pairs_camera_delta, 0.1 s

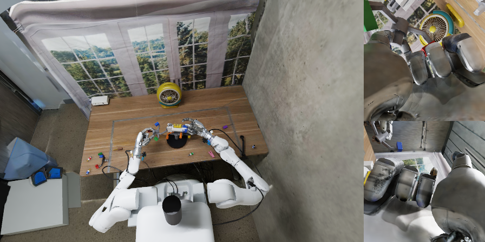R 19 16 1240, -86 -9 -50, 41 47 -78, 37, tips -39 -142 239, -37 -189 239, -11 -149 138, 8 -150 135, 27 -154 126. L -196 74 1346, 88 -38 29, -48 -68 56, 15, tips -50 155 230, -50 179 231, -27 152 133, -6 155 129, 17 164 122. Camera 1406, -1 -55 -84

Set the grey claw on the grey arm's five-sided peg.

R: position x=+20 y=+9 z=+21 rotation rx=+0.1 ry=-0.2 rz=-0.2 grip=+3 thumb thumb_x=+0 thumb_y=+0 thumb_z=+0 index index_x=+0 index_y=+1 index_z=+0 ring ring_x=+0 ring_y=+0 ring_z=+0 | L: position x=-5 y=-4 z=+10 rotation rx=-2.4 ry=-3.9 rz=+1.9 grip=-15 thumb thumb_x=+0 thumb_y=+0 thumb_z=+0
